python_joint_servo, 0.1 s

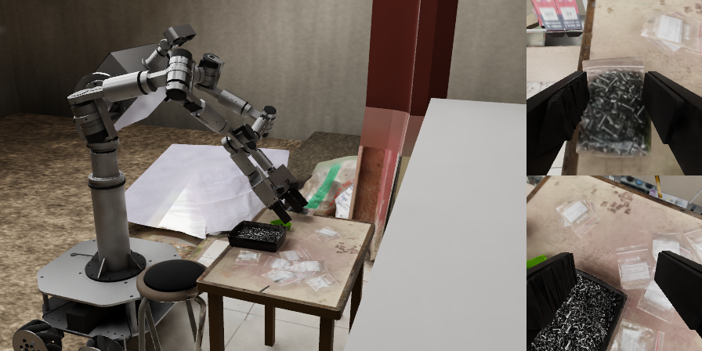R joints 64 69 -53 -78 72 31 74, 552 -157 134, 52 26 -81, 46 -89 1, 72. L joints -22 66 10 -83 -21 77 -104, 537 107 51, 69 -2 -72, -2 -100 0, 50. Camera 1024 -1686 848, -31 89 -34, 94 33 0
right.servo_j([1.117, 1.209, -0.926, -1.360, 1.262, 0.536, 1.292])
right.gripper.move(0.072)
left.servo_j([-0.389, 1.158, 0.167, -1.451, -0.364, 1.343, -1.817])
left.gripper.move(0.050)

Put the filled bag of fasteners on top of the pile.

right.servo_j([1.117, 1.213, -0.923, -1.360, 1.264, 0.535, 1.291])
left.servo_j([-0.389, 1.159, 0.170, -1.450, -0.356, 1.343, -1.821])
left.gripper.move(0.043)
